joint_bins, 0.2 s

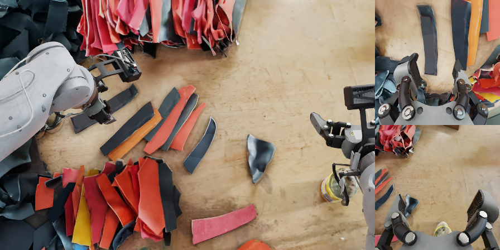R joints -88 -80 92 -125 -76 -3 63, 462 -237 205, 81 14 -57, 16 -99 -2, 121. L joints 12 -51 4 -69 19 -23 -54, 493 249 66, 11 -13 -99, -82 -57 -1, 61. Camera 191 50 1025, 27 1 -96, 4 -100 0

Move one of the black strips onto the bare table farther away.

128 128 128 128 128 128 128 255 128 126 128 135 128 125 129 130
